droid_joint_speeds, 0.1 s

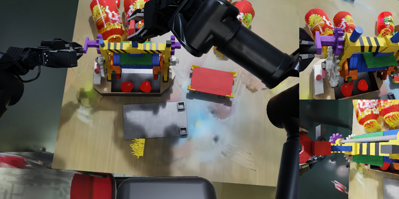R joints -80 -19 74 -73 141 -42 -56, 553 66 381, 0 69 -72, -100 0 0, 50. L joints -45 61 -57 -92 5 5 -46, 545 258 246, 42 -51 -75, -87 2 -50, 17. Camera 155 20 1162, 24 0 -97, 0 -100 0

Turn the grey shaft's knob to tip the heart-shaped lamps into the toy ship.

[0.00, 0.00, 0.00, 0.00, 0.00, 0.00, 0.01, 0.94, -0.09, -0.09, 0.01, 0.14, -0.01, -0.02, -0.10, 1.00]
